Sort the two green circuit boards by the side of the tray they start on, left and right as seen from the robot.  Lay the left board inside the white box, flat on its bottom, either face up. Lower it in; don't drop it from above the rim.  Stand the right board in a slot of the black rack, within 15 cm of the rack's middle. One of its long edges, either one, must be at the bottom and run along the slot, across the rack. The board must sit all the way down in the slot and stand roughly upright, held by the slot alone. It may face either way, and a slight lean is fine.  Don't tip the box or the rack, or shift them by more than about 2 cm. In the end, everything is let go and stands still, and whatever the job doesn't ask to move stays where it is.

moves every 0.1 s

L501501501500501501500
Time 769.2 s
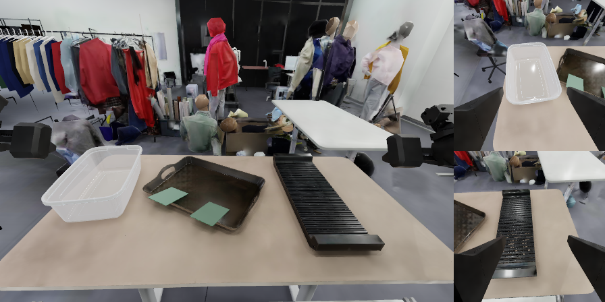C528 R603555345504565576600501494086 L396553341496562579600502504087

L503504504499503503500
L505507508499506506500
L509510513499509509500
L512514516498513512500
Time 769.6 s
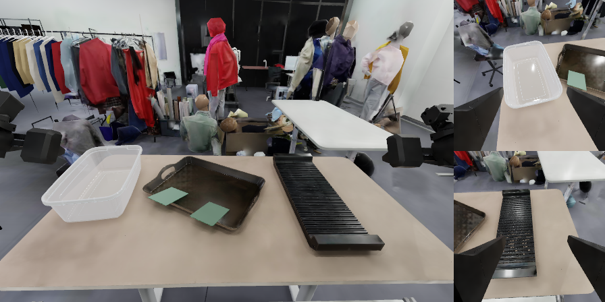C528 R603555345504565576600501494086 L399556345498562578599511494087

L515517519498515514500
L519521521498518517500
L522524521499520518500
L523527521499521520500
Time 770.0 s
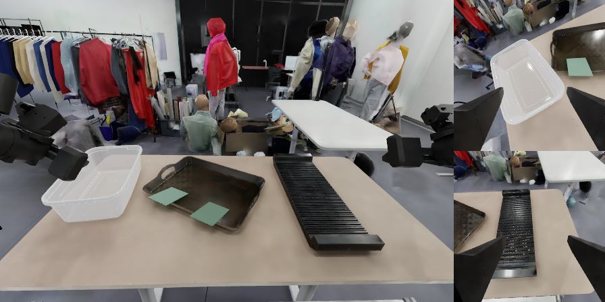C528 R603555345504565576600501494086 L407565353504565576589532468087

L526529521499523521500
L528531520499524522500
L531533519500525522500
L532534516500525522500
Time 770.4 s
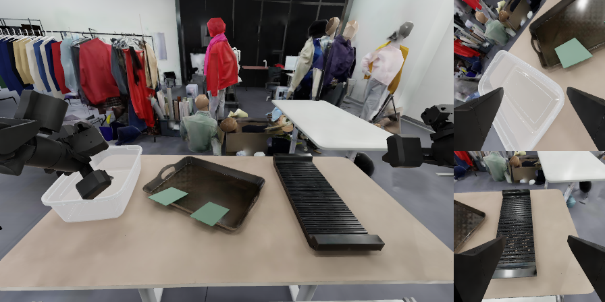C528 R603555345504565576600501494086 L419577361510567573560554442087

L532535514501525521500
L531535511501525521500
L531535508502525520500
L530533506502524519500
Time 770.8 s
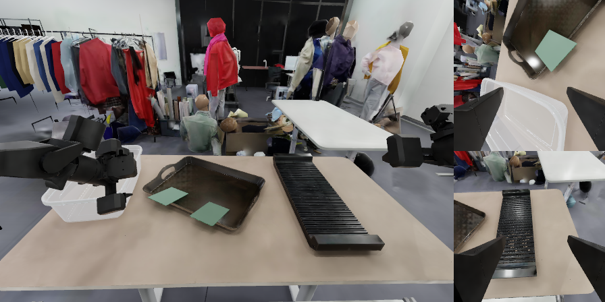C528 R603555345504565576600501494086 L432591365517570570519567428087

L528532504502522517500
L525528502503520516500
L522526500503518514500
L519523499502516512500
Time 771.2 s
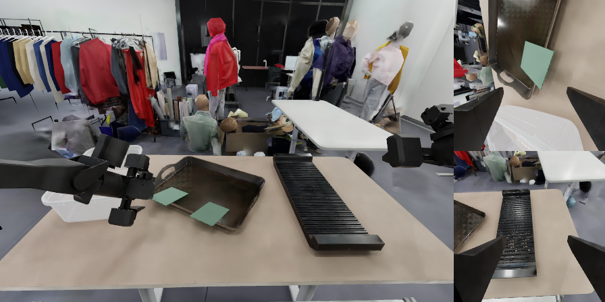C528 R603555345504565576600501494086 L443603366521571567485570430087

L515518499502513510500
L511513499502509507500
L507508499501505504500
L502503500
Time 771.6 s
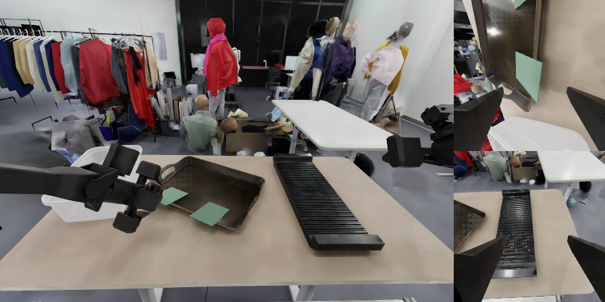C528 R603555345504565576600501494086 L447607365523572566472569434087

hold
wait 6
R499500501
R496501503500501502500
R492502506500501505500
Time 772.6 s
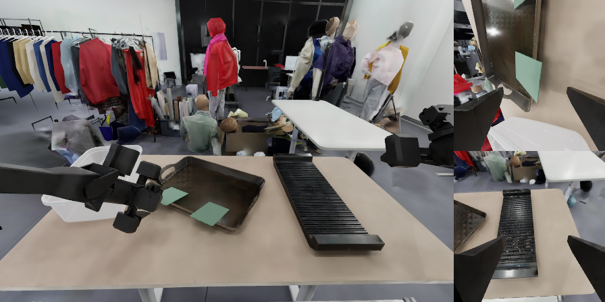C528 R603555345503565576600503493086 L447607365523572566472569434087

R487504510499502508500
R482506513499502509500
R477507515499503511500
R472509516499504513500
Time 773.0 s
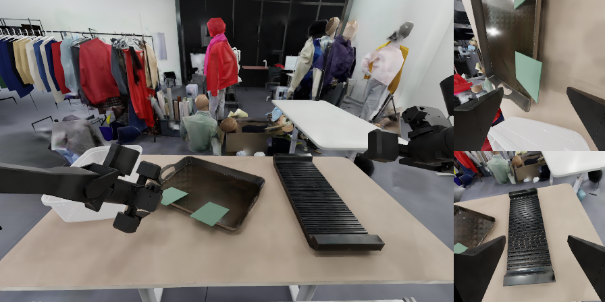C528 R595558351497566575598516490086 L447607365523572566472569434087

R468511517498504515500
R464513517497504516500
R460515516496505517500
R455517515495505518500
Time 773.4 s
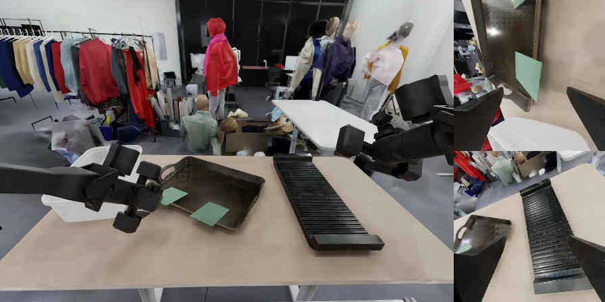C528 R581564358487567573591537482086 L447607365523572566472569434087

R452519514494506519500
R449520512493506519500
R447521509492506519500
R445523505491506519500
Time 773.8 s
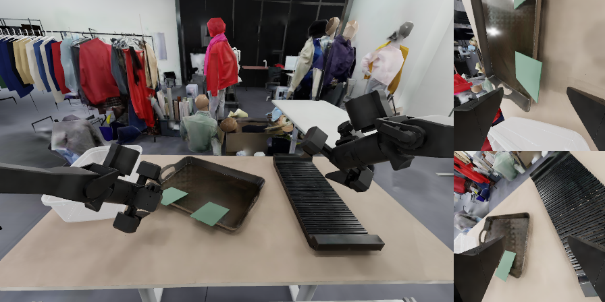C528 R560574362475569568577557470086 L447607365523572566472569434087

R443524502490506519500
R444526498489507518500
R444526495489507517500
R444527491489507516500
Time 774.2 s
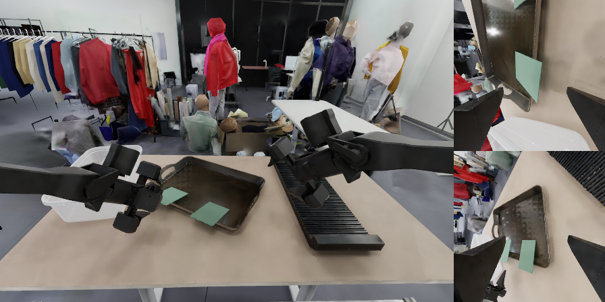C528 R538585361464571560557568454086 L447607365523572566471569434087

R446526488488507516500
R449527485488506515500
R452526484489506513500
R456525483489506512500
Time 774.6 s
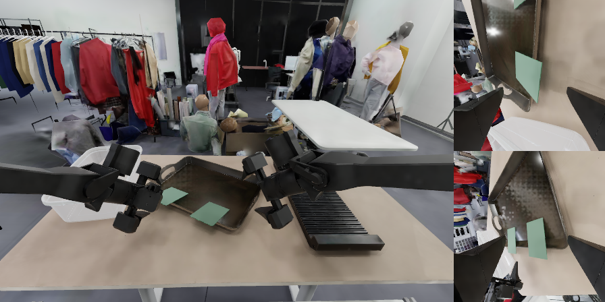C528 R517597355455572552539569439086 L447607365523572566471569434087

R460523481489505510500
R465521482490505509500
R470518483491504508500
R475516485492504506500
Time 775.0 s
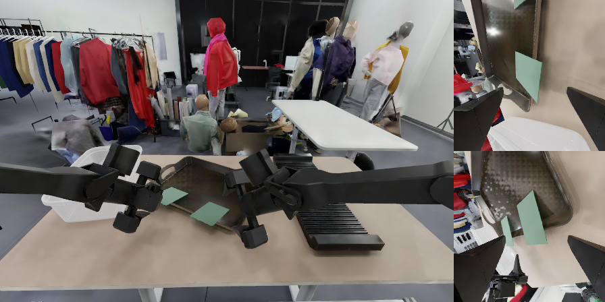C528 R504606347450573546527564428086 L447607365523572566471569434087

R480512488494503505500
R485509490496502504500
R492505494498501502500
R497503497
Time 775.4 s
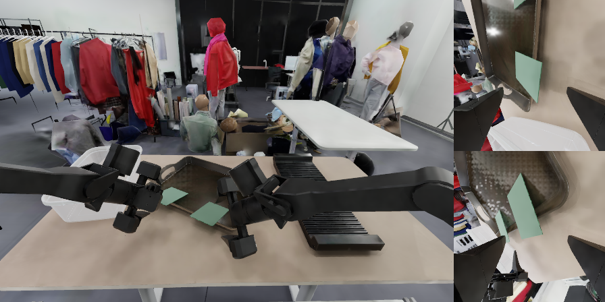C528 R499609344448573543522561424086 L447607365523572566471569434087

hold
hold
hold
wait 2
R498502502500500500460 L501502502500500500460
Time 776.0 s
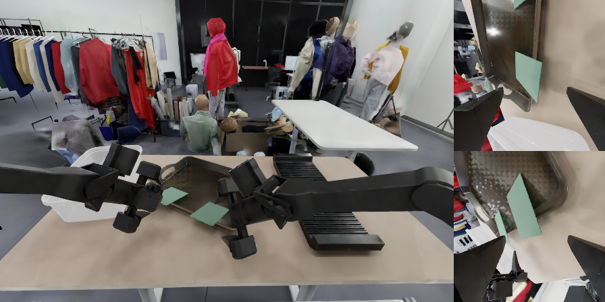C528 R498609344448573543522561424079 L447608365523572566471569434079

R496505503500500500460 L502505505500500500460
R493508504500500499473 L502508507500500500472
R492510505500500499494 L503509508501500500493
R492510506500500499510 L503510509501500500510
